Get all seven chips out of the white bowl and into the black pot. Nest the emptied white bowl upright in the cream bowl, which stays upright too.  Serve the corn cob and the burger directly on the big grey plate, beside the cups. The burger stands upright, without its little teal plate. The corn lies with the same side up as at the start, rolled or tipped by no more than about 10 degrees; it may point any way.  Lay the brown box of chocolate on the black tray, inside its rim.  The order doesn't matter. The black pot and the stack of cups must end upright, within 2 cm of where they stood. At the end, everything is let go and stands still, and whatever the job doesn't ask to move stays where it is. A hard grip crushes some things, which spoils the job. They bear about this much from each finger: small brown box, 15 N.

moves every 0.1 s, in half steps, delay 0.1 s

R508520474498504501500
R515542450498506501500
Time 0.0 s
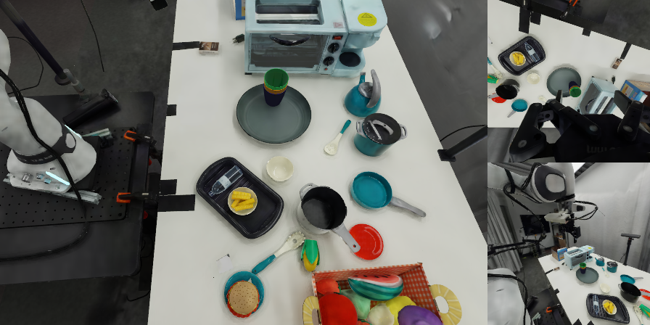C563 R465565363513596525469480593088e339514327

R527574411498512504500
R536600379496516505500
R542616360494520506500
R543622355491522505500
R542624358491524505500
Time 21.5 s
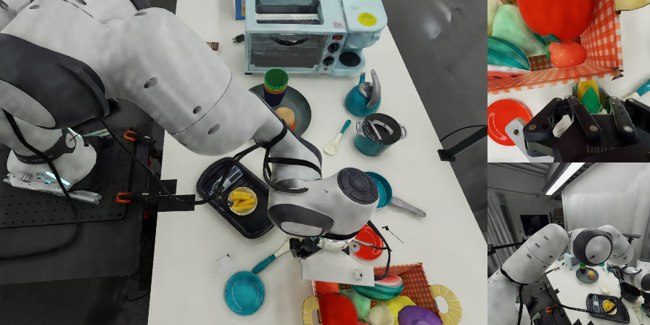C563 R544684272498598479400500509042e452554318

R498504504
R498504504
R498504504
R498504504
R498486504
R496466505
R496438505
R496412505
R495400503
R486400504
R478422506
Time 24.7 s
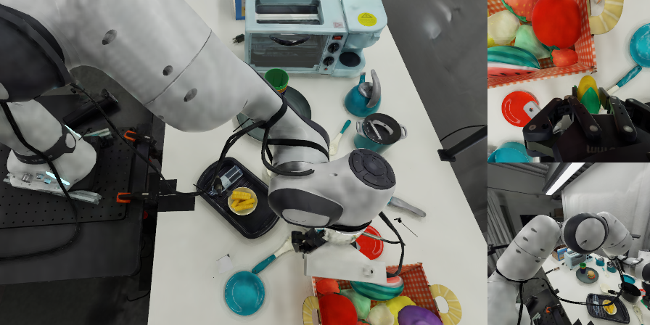C563 R543669273498598480401500510042e447544319

R507504496
R505502497
hold
hold
hold
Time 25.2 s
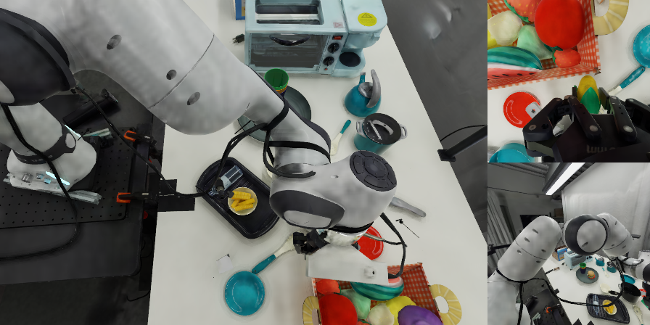C563 R544669272498598480401500510042e448545319

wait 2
R494472510498512501490
R492444518498524501490
R479418556499548503490
R463398595500566504490
R447404640500584504490
R433418668500598504490
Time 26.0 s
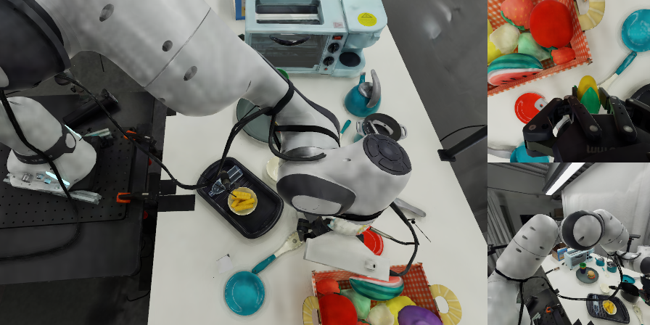C563 R545661278495598481405501531042e447542323

R419446676500606504490
R411468674499610505490
R409484662499612505490
R410492652499614505490
R413498645499614505490
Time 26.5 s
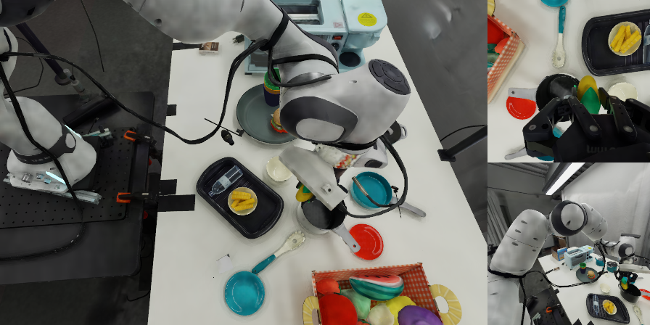C563 R538655311485598489442500582042e443534336

R416500641499614505490
R416502641497614506490
R418504642497614506490
R419508644497612506490
R422512645498612504490
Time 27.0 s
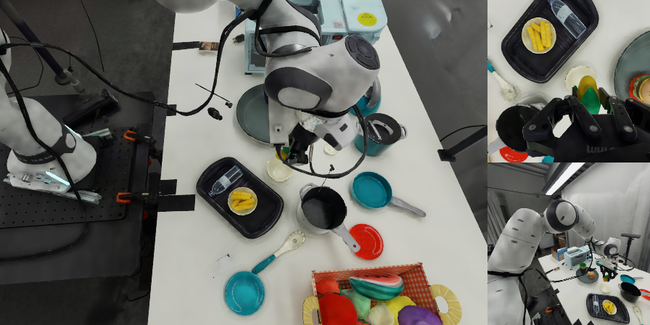C563 R529658339480598503508499600042e439531345

R423520646497612502490
R422526649497614502490
R420534653497612502490
R418540654498608504490
R423546642498596504490
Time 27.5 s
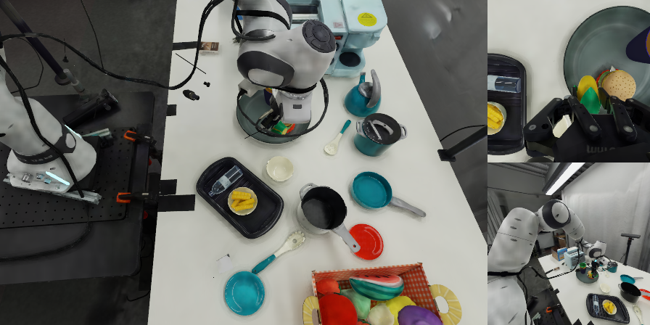C563 R521666369487598516570498572042e435529354

R426552628498586504490
R443556586498562504490
R459564549498544504490
R474554515498526504490
R485542497498516504490
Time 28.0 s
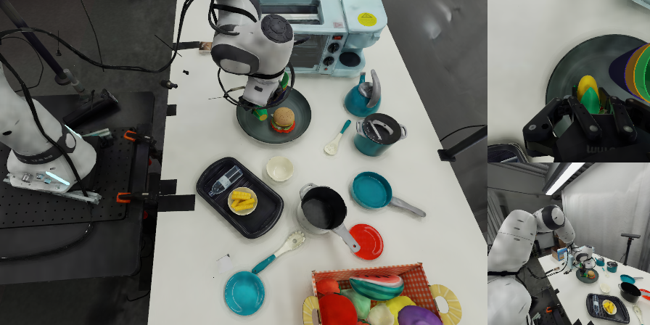C563 R512676390494598520593498537042e433530363

R488528495498510504490
R489518502499508503490
R492512507502506503490
R493510508502506503490
R493508508
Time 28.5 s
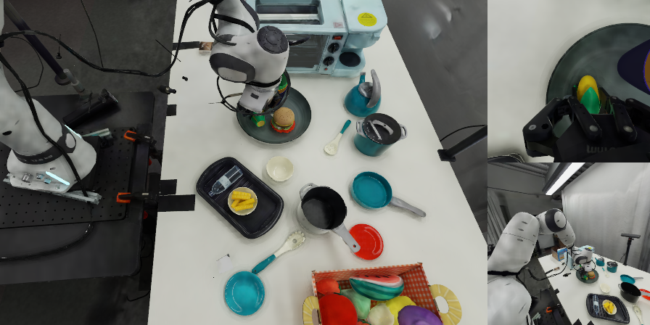C563 R511682388494598519594499533042e435533364

R492508507
R492508507
R492508507
R492508507499502503517
R492508507499502503517
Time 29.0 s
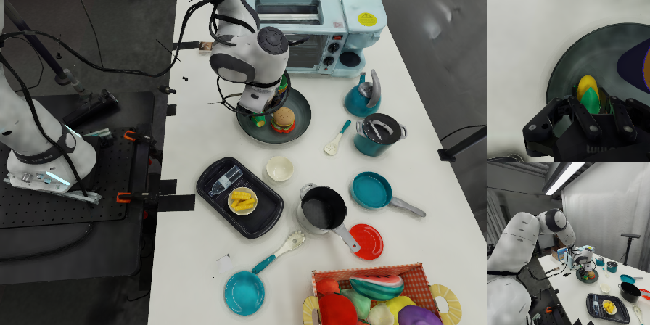C563 R511682388494598519594499533042e436533364

R492508507499502503517
R494506506499502503510
hold
R502494499
R502492496
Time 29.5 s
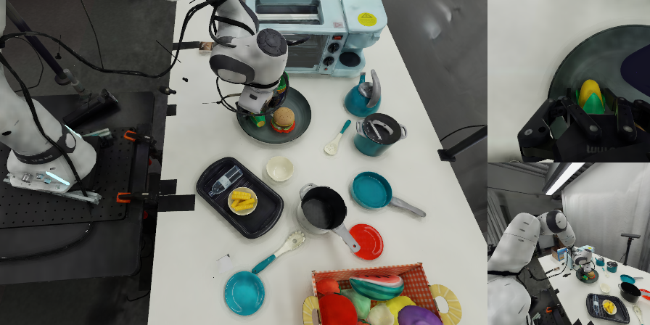C563 R510684390493598519595500532059e436534365

R501492497
R498494497
R496494498
R496494500
R496494500
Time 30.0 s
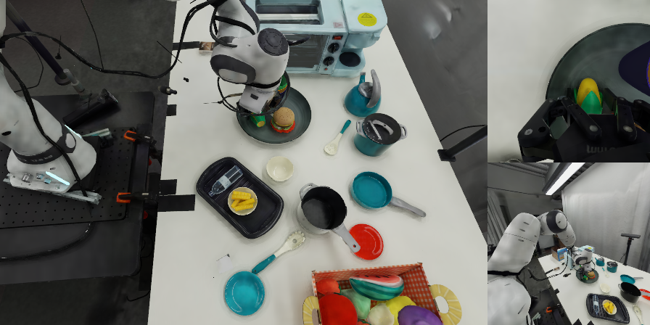C563 R511683389493598519595500532059e436534364

R496494500
R496494500
R496494500
R496494500
R493496500
R493498500
R493500500
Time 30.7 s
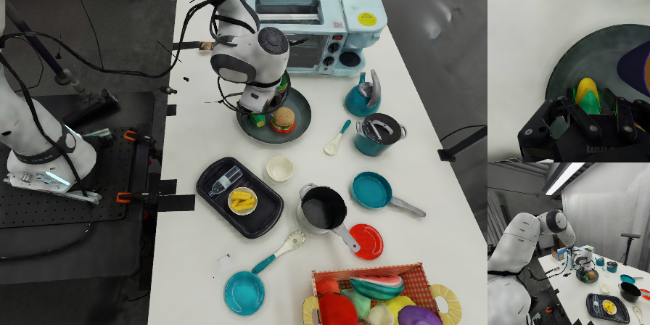C563 R511683390494598519595500532059e436534364

R492500498
R493500500
R495500499
hold
hold
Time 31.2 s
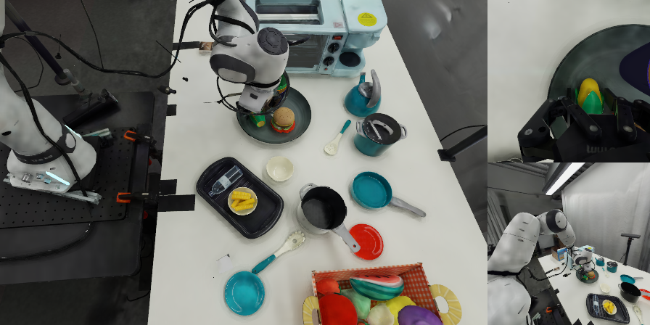C563 R510683389493598519595501532059e436533364

hold
hold
R504470495
R505440488
R507418445498510504500
R506406406495518507500
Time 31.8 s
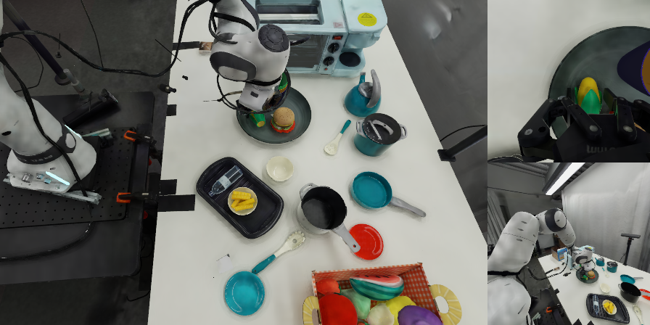C563 R511679389493598519595501532059e435532363

R502418365491528512464
R500436340490534515464
R497460331488540519468
R498476330488542519478
R501486331486542520488
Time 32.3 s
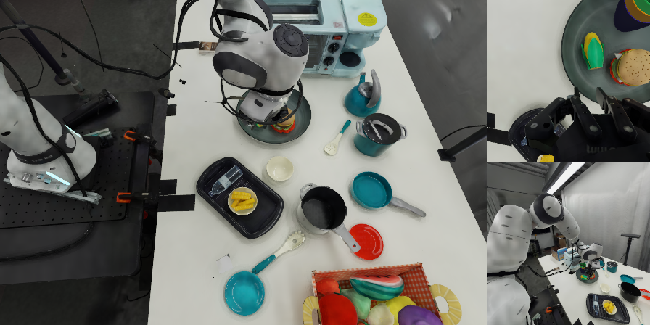C563 R511666363487598515599511513030e430524355

R506490335486542520500
R513494335486542520500
R522498335485542518500
R527510334485540518500
R528520333485536518500
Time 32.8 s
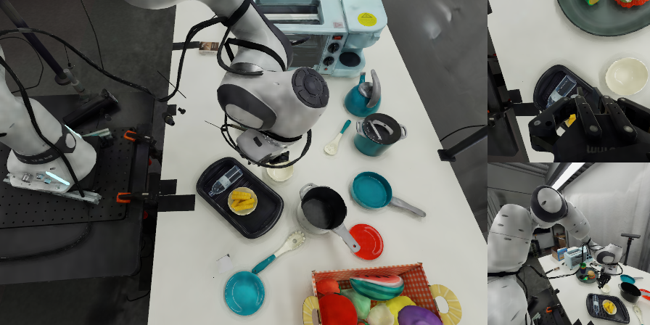C563 R508662331478597513596524484023e432524347

R527536355486528515500
R527546376486522512500
R527542422491512508500
R530534460493504504500
R531524486
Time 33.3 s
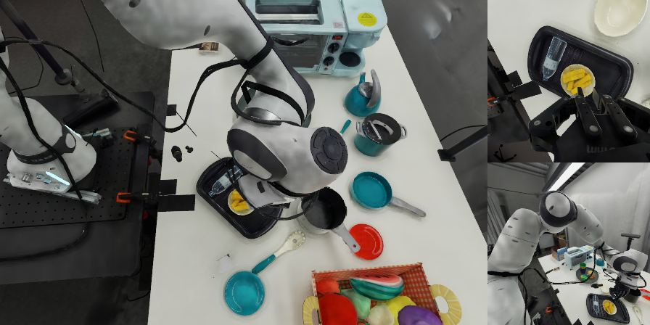C563 R506665307472595513589530466023e439530342

R533516497
R531512498
R530510499
R525512499
R516512500
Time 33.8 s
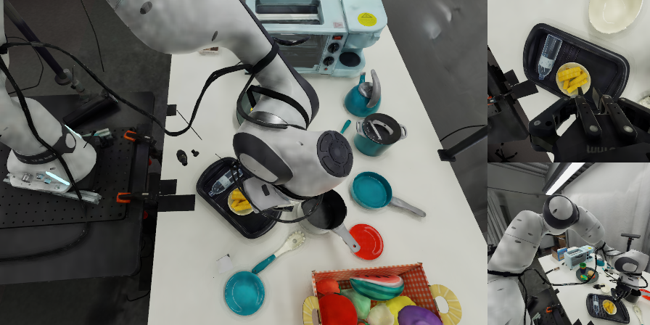C563 R509666306472595511589530466023e441532342

R509510499
R503504501
hold
R499496503
R499494503
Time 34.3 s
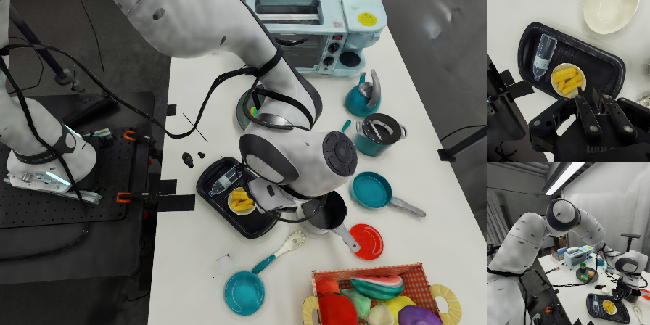C563 R511668306471595510589530466023e443534342

R498494501
R498494501
R496494500
R496494500
R497494499
R497496502
R497496502
R497496502
R497498502
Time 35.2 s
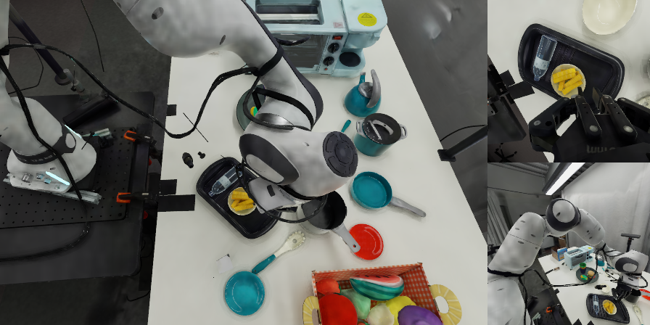C563 R511668306472595510589530466023e442534342

R496500500
R496500500
R496502500
hold
hold
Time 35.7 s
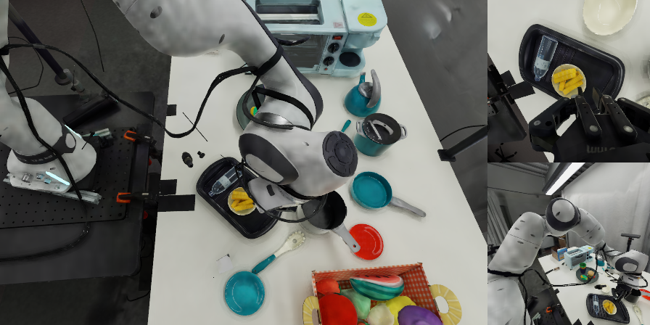C563 R511667306472595511589530466023e442534342

R501516502
R505532504
R500552504
R498570504
R497576499
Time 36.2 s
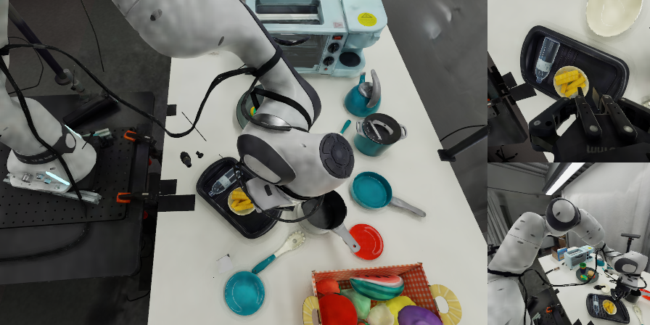C563 R509669308471595512589531466023e442534342

R496578498
R501560495
R508542493
R513526490
R516520491
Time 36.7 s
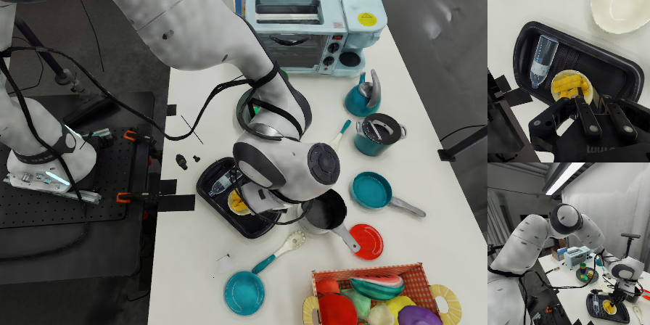C563 R507678308471595512589532466023e445537343

R512516493
R507514496
R502512496498500501477
R501512497498500501477
R501512497498500501480
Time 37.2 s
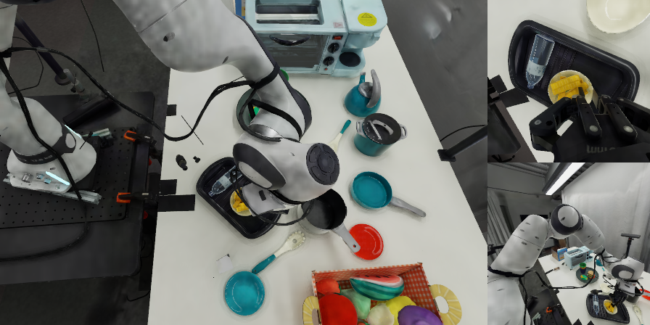C563 R508678308472595511589530466015e445538343

R499512498498500501491
R500510500
R500510500
R500510500
R500510500
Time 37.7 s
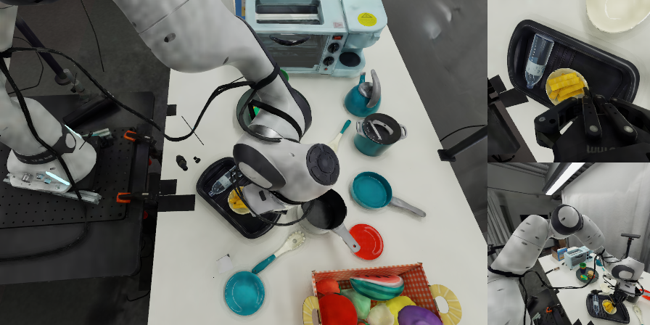C563 R508678308472595511589530466004e445538343

R500510500
R500510500
R500508500
R500490500
R500472500
R500444500
R500416500
R496404500
R490402503
R485420506
R479442508499502505497
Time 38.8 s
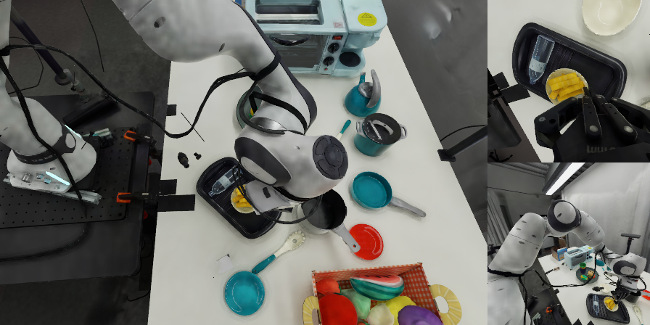C563 R511671307475596511590528467004e443535343

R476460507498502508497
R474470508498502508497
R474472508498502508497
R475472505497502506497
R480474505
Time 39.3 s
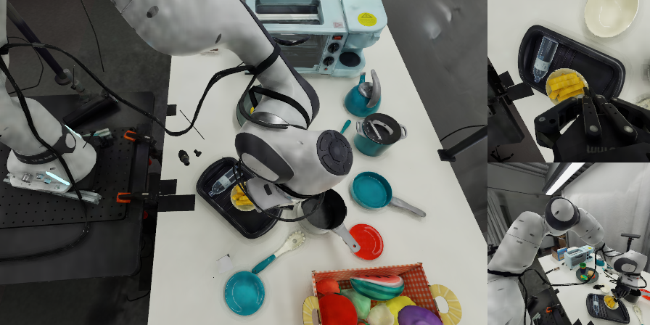C563 R510668307473596511590529467004e441533342

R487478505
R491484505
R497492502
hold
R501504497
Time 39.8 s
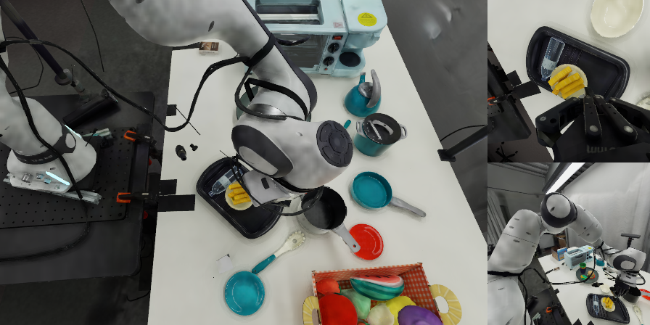C563 R508664308472595510589530466000e439530343

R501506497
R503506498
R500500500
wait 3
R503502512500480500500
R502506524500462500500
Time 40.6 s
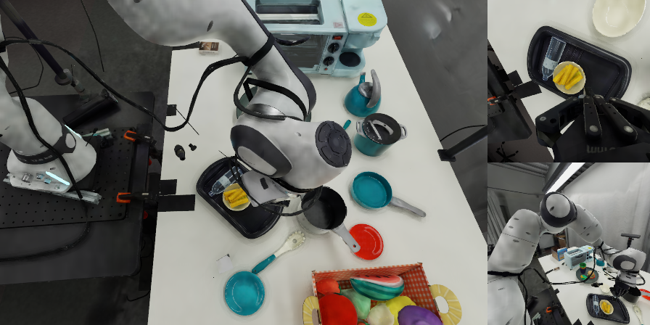C563 R507664308471595510589530466000e439530343

R504510539502434499523
R507514549503414498523
R508520546502412496520
R505522541502418496510
R503518526502444496500
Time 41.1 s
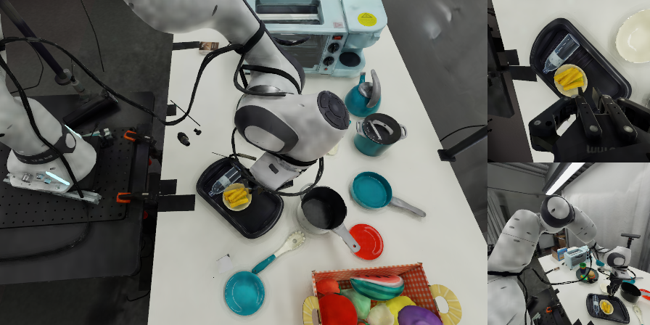C563 R508666315468595497595532504023e438530347

R502510511505466497500
R502504499505482497500
R505500493504490495500
R506500494504494495500
R506500494504496495500
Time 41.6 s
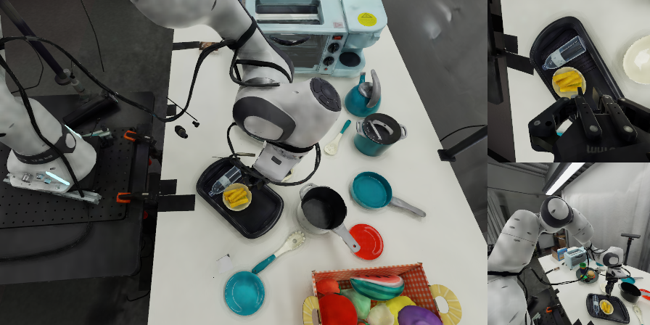C563 R507668318469595492592532521024e438530349

R502500496
hold
R502502503
R501502506
R501502506
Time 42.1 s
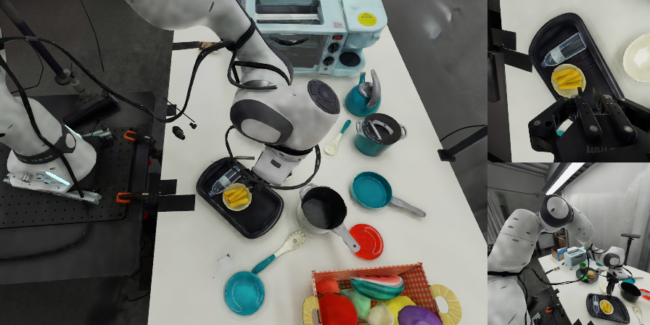C563 R508667316471595493593530523024e437529348

R500502504
hold
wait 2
R499518498
R496534498
R492552498
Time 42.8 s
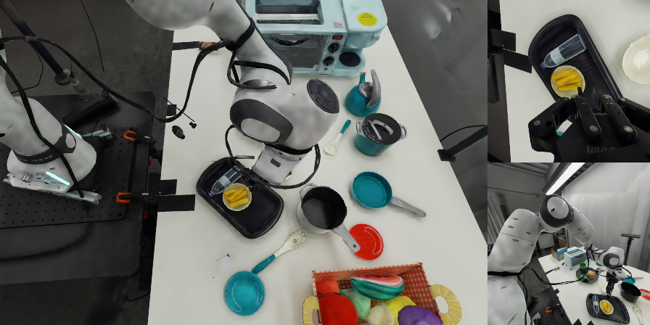C563 R508668317471596493593530523024e438529348

R490568494
R489572493
R491570492
R496552493
R501534495
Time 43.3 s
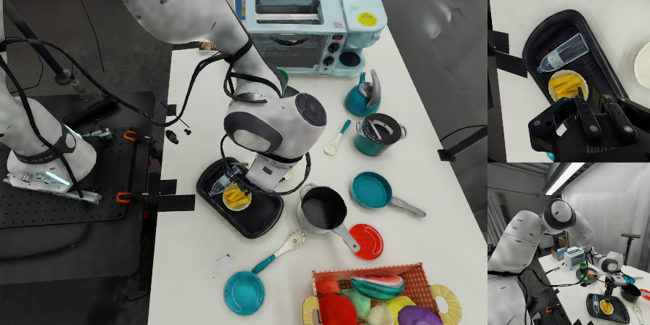C563 R505676317471596493593529522024e440532348

R507520496
R508514498
R507510496
R504508495
R504506495498498501477
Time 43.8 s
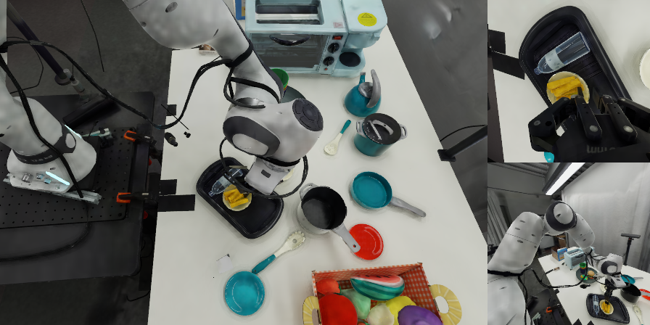C563 R504679317471596493593529523024e441533348

R504504495498498501477
R504502495498500501480
R505502497498500501491
R503500498
hold
